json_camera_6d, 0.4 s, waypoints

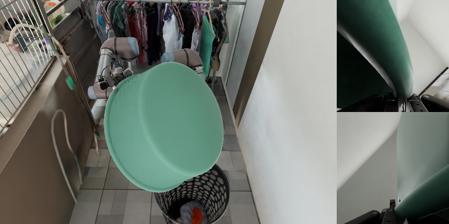R 144 242 1130, -1 34 -94, -80 -57 -20, 8. L -232 -91 960, 15 42 -89, -61 -67 -42, 6. Camera 1696, 0 -71 -71
{"right": {"position": [0.144, 0.242, 1.130], "rotation": [0.606, -0.746, -0.274, -0.795, -0.573, -0.198], "gripper": 0.008}, "left": {"position": [-0.232, -0.091, 0.960], "rotation": [0.777, -0.609, -0.157, -0.611, -0.671, -0.420], "gripper": 0.006}}

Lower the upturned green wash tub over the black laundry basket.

{"right": {"position": [0.283, 0.246, 1.081], "rotation": [0.283, -0.938, -0.199, -0.959, -0.283, -0.031], "gripper": 0.000}, "left": {"position": [-0.200, 0.043, 1.002], "rotation": [0.509, -0.851, -0.127, -0.846, -0.467, -0.258], "gripper": 0.000}}
